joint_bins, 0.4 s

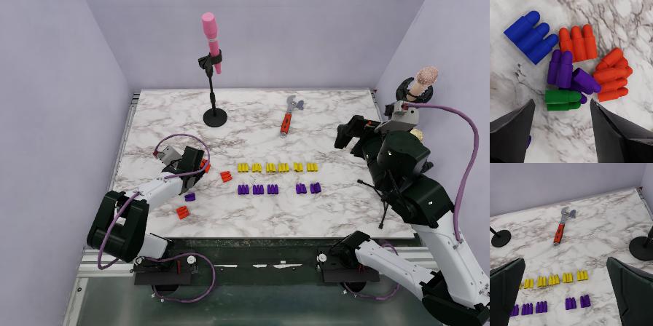R joints 33 45 73 -38 35 17, 242 -251 403, 99 -4 -15, -7 -98 -18, 87. L joints -21 81 37 -16 -26 -62, 301 241 42, 59 26 -76, 66 -70 27, 56. Camera -174 46 947, 51 -1 -86, -1 -100 0

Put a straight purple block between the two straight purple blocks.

128 128 128 128 128 128 255 129 134 126 136 129 129 166
